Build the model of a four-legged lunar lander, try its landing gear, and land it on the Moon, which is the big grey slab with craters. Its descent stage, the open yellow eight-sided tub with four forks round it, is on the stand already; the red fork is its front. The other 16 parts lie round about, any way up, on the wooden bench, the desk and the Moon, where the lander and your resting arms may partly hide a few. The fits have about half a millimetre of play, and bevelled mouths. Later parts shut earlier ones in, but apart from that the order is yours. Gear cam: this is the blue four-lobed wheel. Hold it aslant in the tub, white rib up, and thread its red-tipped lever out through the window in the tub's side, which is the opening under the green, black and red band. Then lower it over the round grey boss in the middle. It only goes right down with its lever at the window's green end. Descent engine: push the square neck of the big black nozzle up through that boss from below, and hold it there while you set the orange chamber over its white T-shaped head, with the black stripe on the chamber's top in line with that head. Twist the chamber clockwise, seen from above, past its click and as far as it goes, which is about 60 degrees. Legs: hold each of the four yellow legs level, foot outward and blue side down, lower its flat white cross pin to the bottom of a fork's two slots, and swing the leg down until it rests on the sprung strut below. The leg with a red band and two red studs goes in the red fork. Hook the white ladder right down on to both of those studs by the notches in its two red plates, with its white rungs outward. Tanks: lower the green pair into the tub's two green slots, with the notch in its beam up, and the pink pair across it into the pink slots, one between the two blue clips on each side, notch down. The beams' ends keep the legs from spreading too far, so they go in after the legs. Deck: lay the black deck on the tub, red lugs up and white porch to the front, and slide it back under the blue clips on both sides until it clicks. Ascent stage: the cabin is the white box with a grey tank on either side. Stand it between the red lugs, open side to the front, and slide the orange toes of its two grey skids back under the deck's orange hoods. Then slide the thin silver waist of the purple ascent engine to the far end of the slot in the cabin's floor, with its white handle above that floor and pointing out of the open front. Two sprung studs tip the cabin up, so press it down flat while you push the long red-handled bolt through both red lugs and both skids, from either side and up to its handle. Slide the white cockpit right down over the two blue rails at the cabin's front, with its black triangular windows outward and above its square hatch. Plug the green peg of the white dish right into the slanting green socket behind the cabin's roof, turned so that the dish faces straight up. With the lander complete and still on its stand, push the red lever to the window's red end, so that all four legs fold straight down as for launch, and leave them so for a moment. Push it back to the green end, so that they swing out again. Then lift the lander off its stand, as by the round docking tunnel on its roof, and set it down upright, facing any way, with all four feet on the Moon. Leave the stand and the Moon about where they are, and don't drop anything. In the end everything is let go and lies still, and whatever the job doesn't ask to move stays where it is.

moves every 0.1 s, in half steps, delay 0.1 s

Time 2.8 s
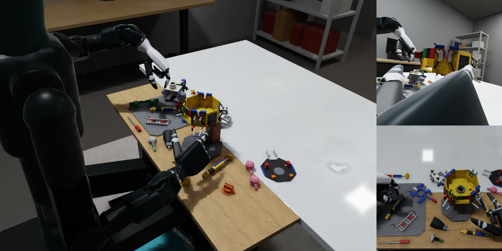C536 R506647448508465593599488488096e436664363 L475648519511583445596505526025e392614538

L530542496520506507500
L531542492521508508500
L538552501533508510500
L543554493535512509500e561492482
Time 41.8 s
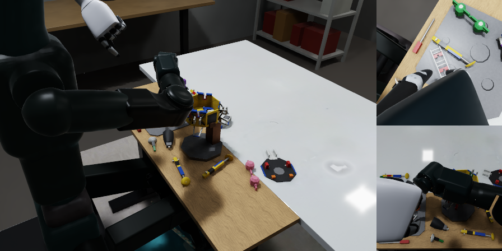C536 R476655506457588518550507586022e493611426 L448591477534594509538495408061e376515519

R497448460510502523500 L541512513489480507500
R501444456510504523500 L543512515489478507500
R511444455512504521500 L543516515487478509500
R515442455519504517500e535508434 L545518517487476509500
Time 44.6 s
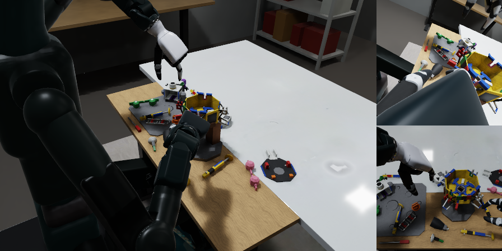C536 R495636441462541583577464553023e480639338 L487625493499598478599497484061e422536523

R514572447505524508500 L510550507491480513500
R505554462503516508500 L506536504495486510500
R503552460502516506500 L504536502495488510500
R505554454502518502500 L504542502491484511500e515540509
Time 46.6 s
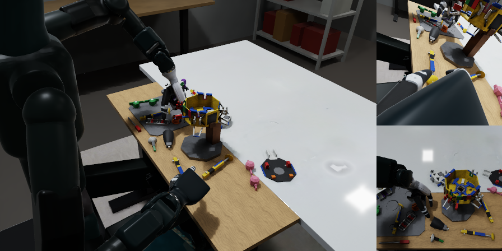C536 R499664416490535593591464523023e445644321 L486667491482582445583542536061e438571523

L494516494498496504500
L497514492e511502489
L497514490498496504500e513502487
L496516494
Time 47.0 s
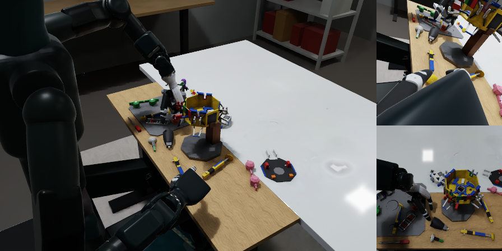C536 R499663416491535593591464522023e445643321 L484671489481580443580546538061e440574522

L500512494498498502500
Re509492493 L496514494
Re511492493 L496512494498496502500
L498506496
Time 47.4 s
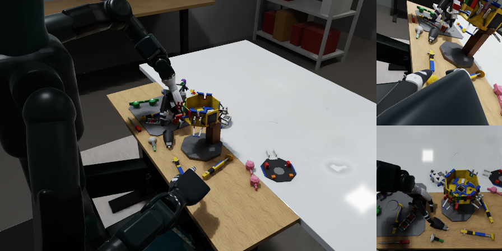C536 R499664416491535593591465522023e445643320 L484672488480579442579547538061e441575521

Le507496492
Le507494492
hold
L504498500
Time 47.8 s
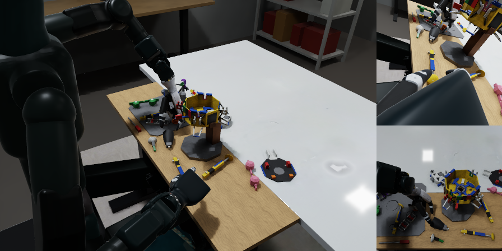C536 R499664416491535593591465522023e446642320 L483674488480579442578548539061e441575520

hold
hold
hold
hold
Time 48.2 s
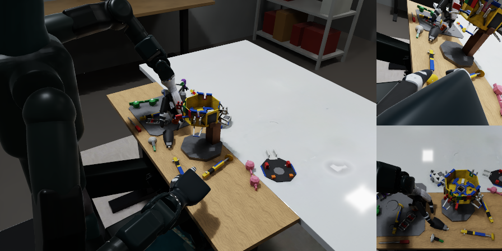C536 R499664416491535593591465522023e446642320 L484673488481579442579548539061e442575520

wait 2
L498506496
L497510492
L495512492
L493514491
L491516491
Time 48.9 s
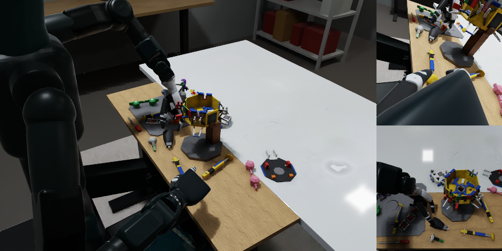C536 R499664416491535593591465522023e446642320 L484674487482579442579547539061e442575520

L490514493
L492512493e509502491
L492514493e509504489
L493516491
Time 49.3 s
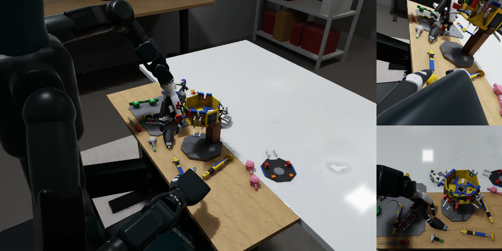C536 R499664416491535593591465522023e446642320 L483677486481579442579547539061e443577519

L497510490
L496506494
L496504498
L496502500
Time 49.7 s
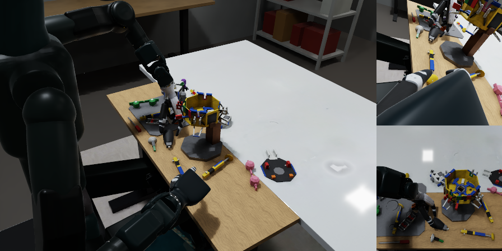C536 R499664416491535593591465522023e446642320 L483678484482579442579547539061e444577518

L496502500
hold
L498502500502500502460
L500502500502500502460
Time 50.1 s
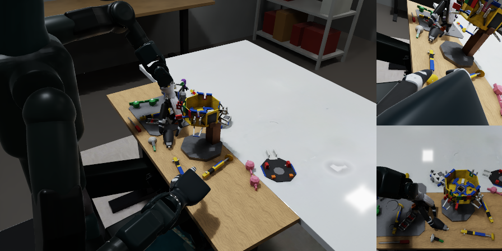C536 R499664416491535593591465522023e446642320 L483678484481579442579547539053e444577518

L500500500500500500460
L500500500500500500463
L498500502500500500463
L500500502500500500463
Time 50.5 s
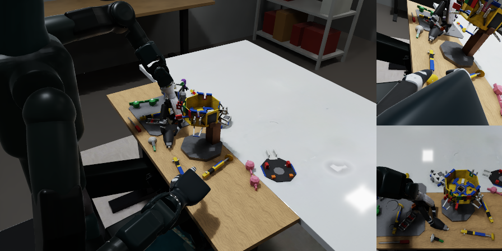C536 R499664416491535593591465522023e446642320 L483678484481579442579547539043e444577518

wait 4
R500500500500500500540 L500474500
R500500500500500500540 L500448500
R508462527510498503520 L495418510508510495490
R516424549520496507506 L494400522515520491490
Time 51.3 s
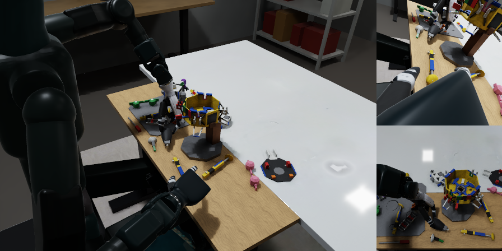C536 R499663416491534594591466522059e447642320 L481673484479579442579548538043e443572518

R513400567523490508500 L490392527519528485490
R511394571523488508500 L492392531521530484490
R499396574523484510500 L490392529521530482490
R490396577521480512500 L492390527522532480490
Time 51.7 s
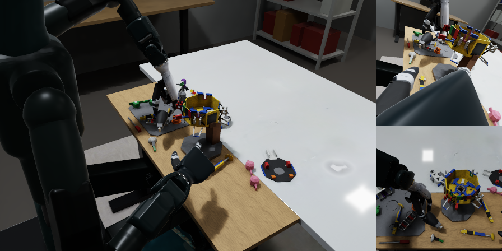C536 R501646427483519597593472522061e456644326 L477655488476587457589538527043e438553518

R480400579519476513500 L490392523520530479490
R472400580519472513500 L492392521520530479490e436414503
R464408578515468515500 L491394517520530479490e431422505
R462416573511466515500 L491394515520528477490
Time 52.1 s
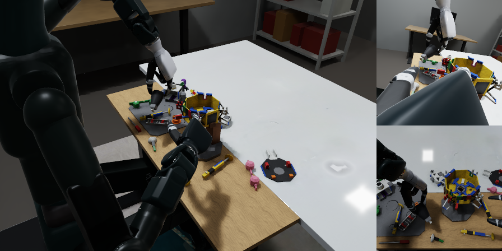C536 R497629441466504594592482534061e470646337 L474636493479595475597524510043e429536517

R461422571509464513500 L489396515522528478490
R459426569507464513500 L487398515522528480490
R461430569505466512500 L487402515524528480490e420446498
R461432569503464512500 L487402517524526478490e416454502
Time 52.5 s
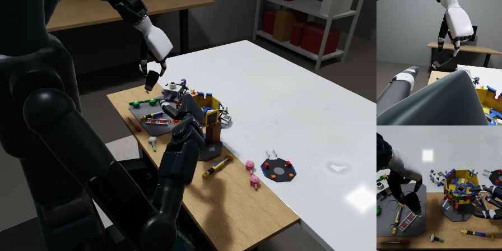C536 R488617454444495583583492555061e483643352 L471618496489599494599511492043e415523516

R461432571501462512500e574454588 L487404513524524478490
R462432573501464512500e574444590 L485404515526524478490
R470428580501466508500 L485404517528524480490e416470500
R472424586501464508500 L482406521530522480490e415482504
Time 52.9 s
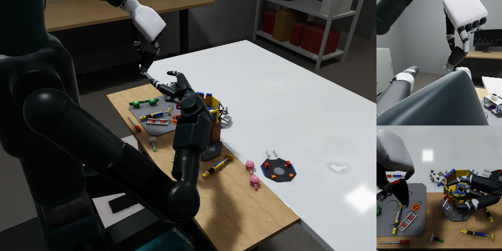C536 R481607467427488567567502574061e495636369 L468601500502599513597501476043e400515516

R465422598502462506500 L485408519528520478490
R466420606504466504500e540412633 L482408521530518478490
R471430594504474500500e530414609 L491440513519510485490
R485444573505484492500 L498472502507504492490
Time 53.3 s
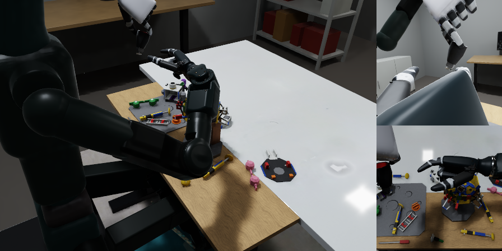C536 R476596484415483549549508587061e503624390 L465585504517594530593495463043e387512516

R488456553504488494500 L498494500
R487470543502490496500
R483478535502492498500
R486488521502494498500e505474520 L500496502
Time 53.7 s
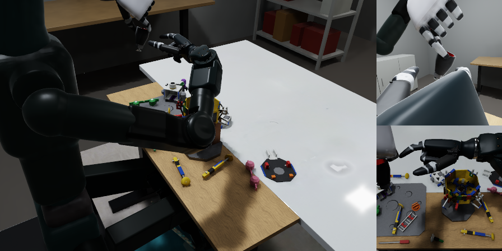C536 R476589494412485544544505590061e505615402 L465584504519593531592494462043e385512515

R485490515502494498500e505476512
R493490516
R495486516
R491490513502498498500
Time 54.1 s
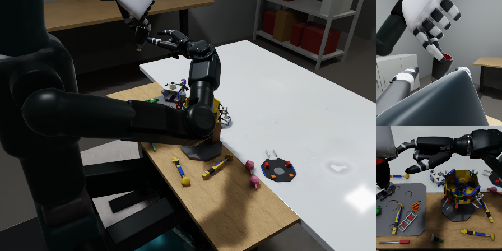C536 R474587498410485542541505591061e505611406 L465583504519593532592494462043e384512515

R489492513
R487492515
R487494513502498496500
R491496509e504486506
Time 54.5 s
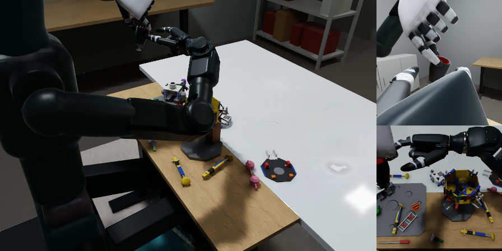C536 R473586500410486541541504591061e505609408 L465583504519593532592494462043e384512515

R496498504e504488500
hold
R502496500
hold
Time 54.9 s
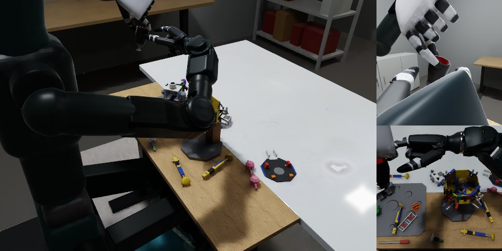C536 R471586501409487540540504592062e505608408 L465583504519593532592494462043e384512515

hold
hold
hold
R494500502
R490498505
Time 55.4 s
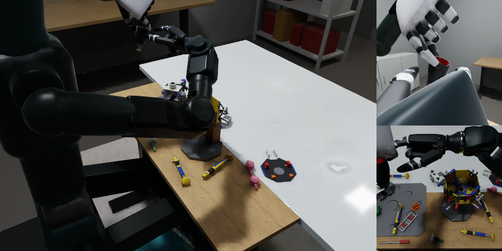C536 R471586501409487540540503591062e505608408 L465583504519593532592494462043e384512515

R485498507502500500500
R483498507
R481500507502498498500
R481502509
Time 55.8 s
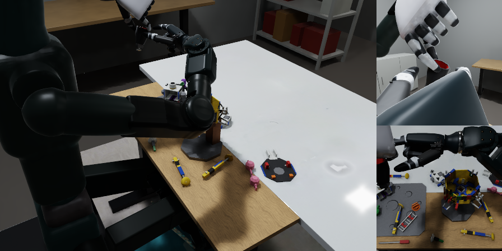C536 R470585502410486541541502591062e505608409 L465583504519593532592494462043e384512515

R481500509
R479500507e502490502
R479500507e504488502
R484498503
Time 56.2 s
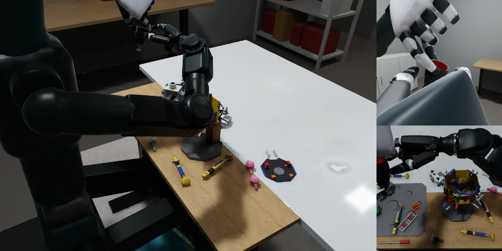C536 R467585504410486540541501591062e504608410 L465583504519593532592494462043e384512515

R492494501
R494498500
hold
hold
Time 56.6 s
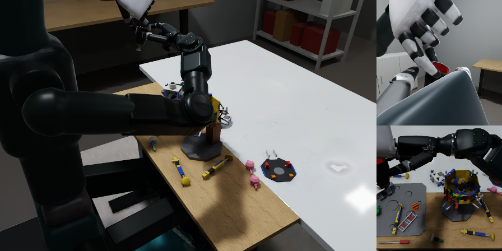C536 R466584504409486540540500591062e504607411 L465583504519593532592494462043e384512515

R498502500500500500460
R498502500500500500460
R498502500500500500460
R498502498500500500464
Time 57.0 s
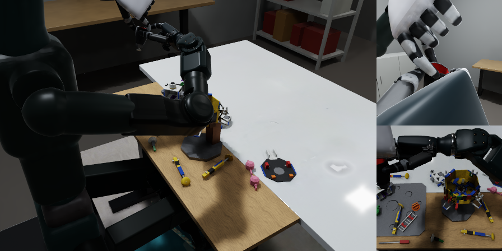C536 R466584504410486540541500591042e504607411 L464583504519593532592494461043e384512515

R498502500500500500464
R498500500500498500464
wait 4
L500500500500500500524
L500500500500500500524
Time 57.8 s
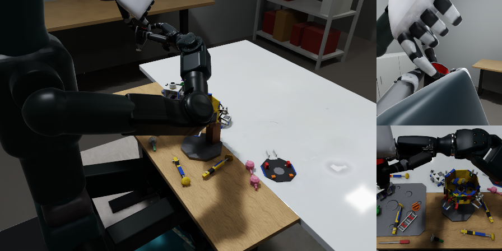C536 R465584504410486540541500591042e504607411 L464583504519593532592494461043e384512515

L500500500500500500518
L500500498500500500506
L500484494
L503468488
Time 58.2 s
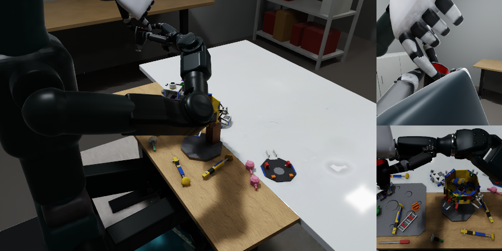C536 R465584504409486540540500592042e504607411 L464583504518593532592495462053e384512515

L505458484
L505454484
L505472488e494498498
L505486492e500502504
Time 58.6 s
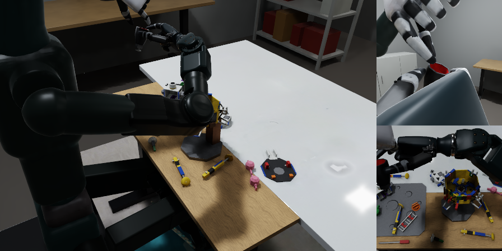C536 R465584504409486540540500592042e504607411 L464577502518593532592495462053e382510513

L502498496
hold
hold
hold
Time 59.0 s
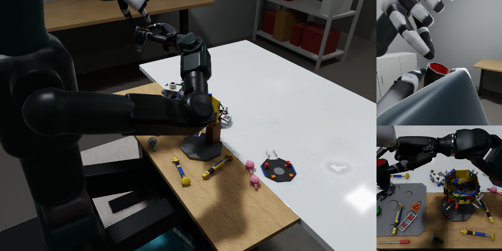C536 R465584504409486540540500592042e504608410 L465576501519593533592495461053e382510513

hold
R502514472500500506490 L500500498500500500460
R502526446501500512490 L500500500500500500460
R509540432499500516490 L500500500500500500477
R516536453497502512490 L500500500500500500495
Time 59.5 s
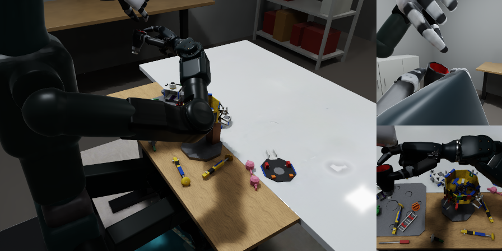C536 R464586498409481537538501592042e505611406 L465576501519593532592495461016e383510513

R512536453495502516490 L528510498502500502500
R504534442494500522490 L556520498504498504500
R501542432494498524490e498546424 L570528497506498506500
R507538456495502516490e500526442 L548522496504500504500
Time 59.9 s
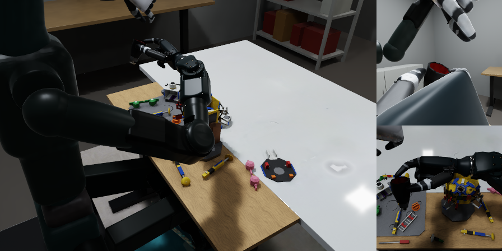C536 R464592486412469536535509593042e504621395 L472578502516593534593497463012e391510511

R507532460493502514490 L547528491502500504500
R503522454494500522490 L557534486500500504500
R498528448492498525490 L568542481500500506500e587522488
R501528466493500518490 L543532485e560520496
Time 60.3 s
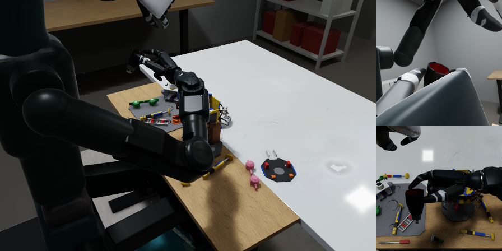C536 R464596479416460537533515593042e503625386 L481582500514593535593499464012e402511509

R502524470493500516490 L539538483498500506500
R501518466494500522490e491516457 L546546479498500506500
R499522462492500523490e490518451 L554554472496500506500
R502522474493500514490 L536542477496500506500
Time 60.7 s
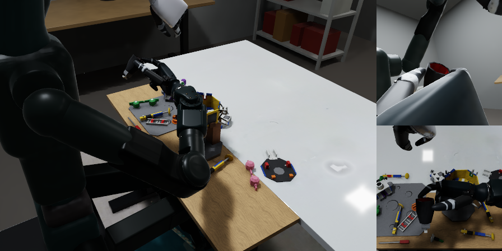C536 R463599473422450537529524593042e501630379 L490589498511594533594501465012e414514507

R504516476495500516490 L532542476494500506500
R500514472494498522490 L538550471492498505500
R498518468492498523490 L543558463492498505500
R500516478495500516490 L528544472494500506500
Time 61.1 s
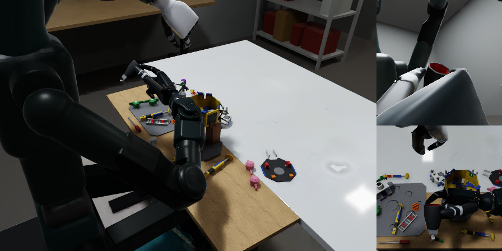C536 R464602467430440539524532592042e498634373 L498598493507595529594503467012e425520505

R499516480495500516490 L524546470492500505500e542536499
R502514476494500522490e488510467 L529554464490498505500e548546500
R502516474492500525490e487510463 L531566460487496507500
R503514482493500516490 L518550471491498507500
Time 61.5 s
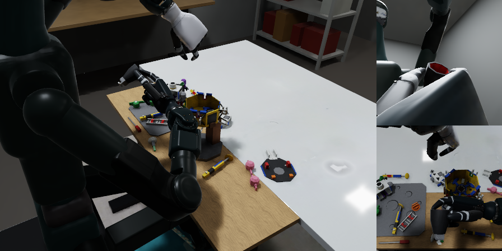C536 R464604464437433540519537591042e495637368 L503606487505597523595503468012e432526504

R505512482495500516490 L514550471491498507500
R505512480494500522490 L519556463487496507500
R504516478494500524490 L519566455487494509500
R501512484495500516490 L512550469492496505500
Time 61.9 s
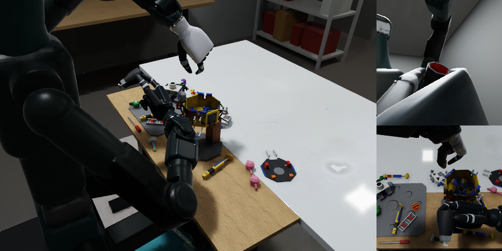C536 R465605461447427543513543590042e492639364 L507615482499599517596506471012e440533502

R503512486495502518490 L508548467489496507500
R507512484494502522490 L511556459485494509500
R507518482494500526490 L511566455485494509500
R503514488495500516490 L504548466491498507500
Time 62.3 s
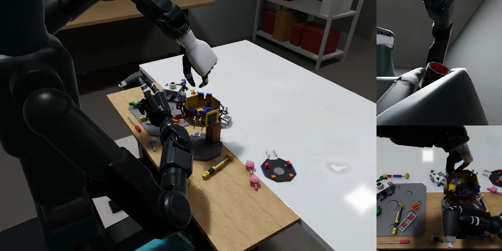C536 R467607458458421545507547588042e488642360 L509625476493599509596509475011e446541500

R505516486494502522490 L502542470489496507500
R511518481492502533490 L505546464487494507500e520546497
R516530479489502539490e466516465 L501548466489494507500
R516534479489502539490 L496546468489496509500
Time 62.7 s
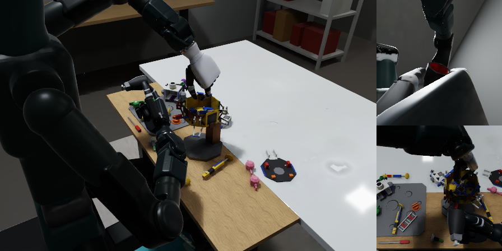C536 R469609455474416549499551586042e484645356 L510633470489599501597511478011e450549499

R519536481491504537490 L498542478493496508500
R519536483491506537490 L497544484496498504500
R519540485491506539490 L493544487
R519542485489508539490 L494542494
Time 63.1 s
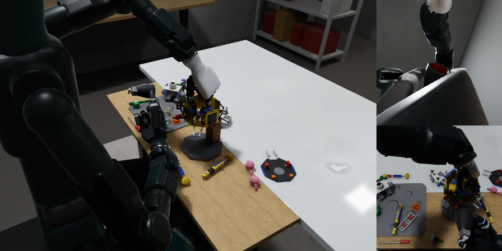C536 R474615452499416554486554583042e477648350 L510641467485599496597514480011e453555498

R517546489489508539490 L492536497500500504500
R517546489491506539490 L490530499
R515550489491508539490 L494518500
R513554491491508539490 L494516500
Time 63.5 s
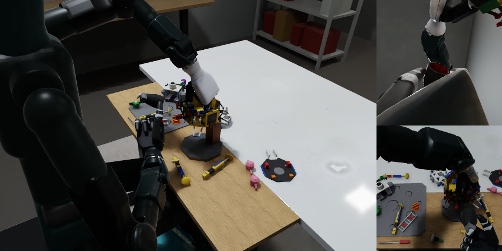C536 R479624450524423559475554581042e469651346 L509645466484599495597515481011e454558498

R511558491489508539490 L496514500
R509560493489508539490 L496514500
R505560492489508539490 L496514500
R503562492489508539490 L496514502
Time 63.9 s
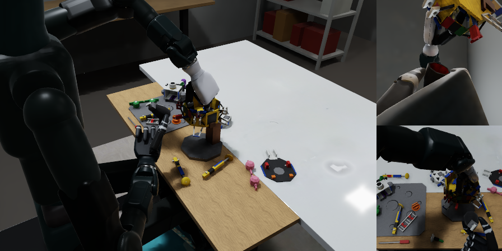C536 R482635448547437562465551578042e461653343 L509645466484599495597515481011e454558498

R498564494489508537490 L496514500
R494566496489508537490 L496514502
R490568499489508539490 L496514502
R484568501489506539490 L496514500e505500490
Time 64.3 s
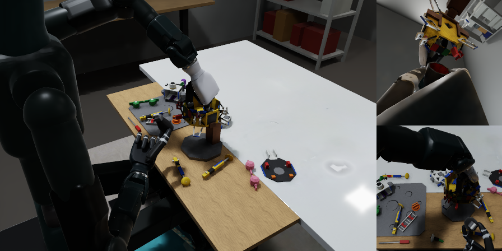C536 R483647447565457563456547577042e453655342 L509645466484599495597515481011e454558498

R476564504489504537490 L496514500e505500490
R475556506490504533490 L496514502
R479538507494502524490 L496514502
R479526509497502520490 L496514502
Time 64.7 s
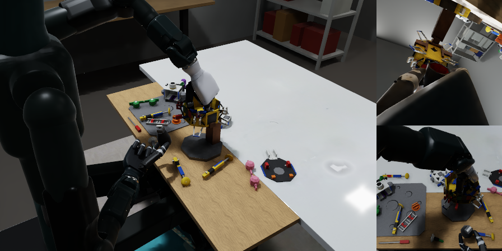C536 R480660448574479564448541575042e446657342 L509645466484599495597514481011e454558497

R479522510495500518490 L494514500
R477518510497500516490 L494514500
R481510509499500514490e473506508 L496514502
R485510509499500512490 L496514502
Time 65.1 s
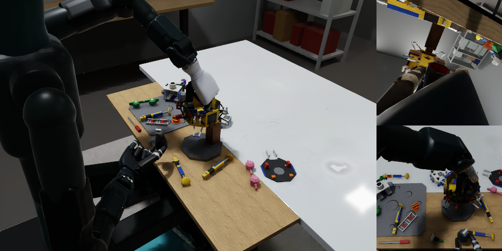C536 R477665449576491564443538573042e442658343 L509645466484599495597514481010e454558497

R490504505499500508490 L496514500
R497502508 L494514500
R505502508500500504490 L494514500
R509502511500500506490 L496514502
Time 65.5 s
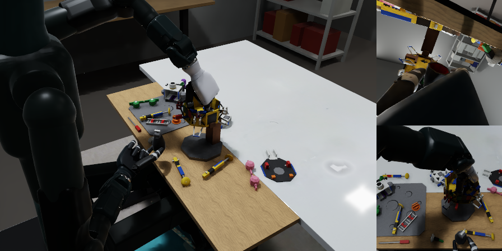C536 R475667450576495564441535573042e440658344 L509645466484599495597514481010e454557497

R509500511 L496514500e505498488
R508496507 L494514500e505498488
R504496504 L494514502
R502498502 L494514500
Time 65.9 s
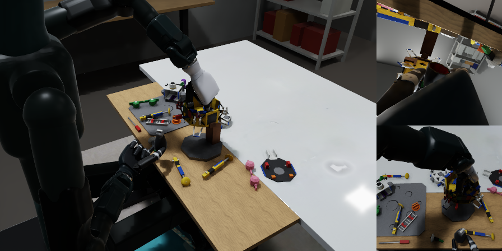C536 R476667451577497564440534573042e440659345 L509645466484599495597514481010e454557496

L496514502
L496514502
R500496502 L496514502
L494514500
L494514500
L496514502
R525502510 L496514502
R551504520 L494514500
R566502525500498498490 L494514500
R564498527500496496490 L494514502
